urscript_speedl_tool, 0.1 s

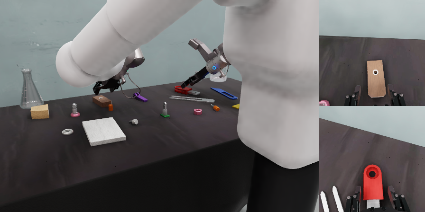R 127 325 1191, -56 65 51, 67 0 74, 56. L -209 303 1015, -43 65 62, 82 0 57, 56. Camera 366, 0 34 94, 100 0 0

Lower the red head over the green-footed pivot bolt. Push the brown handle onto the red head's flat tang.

speedl(in_tool([-0.014, 0.012, -0.001, 0.00, 0.00, 0.00]), a=5) # right
rq_move(62) # right
speedl(in_tool([-0.005, 0.001, 0.033, 0.00, 0.00, 0.00]), a=5) # left
rq_move(59) # left
